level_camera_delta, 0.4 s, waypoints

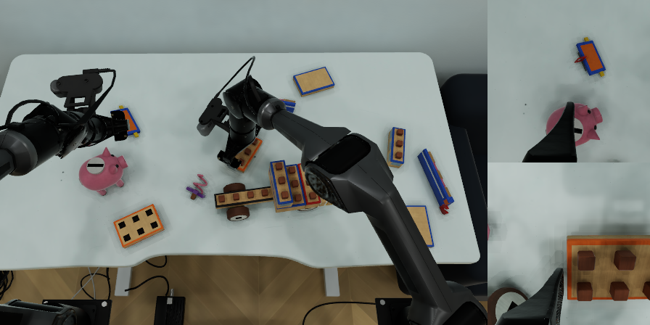R 4 827 401, 1 100 -1, 49 0 87, 99. L -284 662 368, -10 85 52, 99 2 15, 78. Camera 854, 1 92 40, 100 -1 0

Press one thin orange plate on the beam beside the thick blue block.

R500504502501501501501 L500500500500500500500
